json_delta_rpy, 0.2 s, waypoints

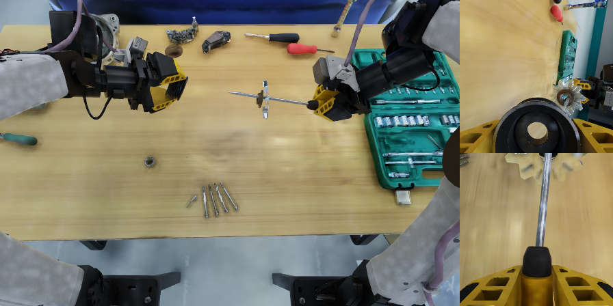R 369 -196 98, -1 66 -75, 100 3 1, 22. L 398 106 125, 30 -84 -45, 14 -43 89, 54. Camera 64 -3 550, 40 -1 -92, 0 -100 1

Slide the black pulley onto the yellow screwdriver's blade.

{"right": {"position": {"x": -0.1, "y": -0.2, "z": -0.1}, "rotation": {"roll": 0.0, "pitch": 0.0, "yaw": 0.1}, "grip": 0.00}, "left": {"position": {"x": -17.2, "y": -29.3, "z": 32.9}, "rotation": {"roll": -16.3, "pitch": 4.4, "yaw": -2.7}, "grip": 0.43}}
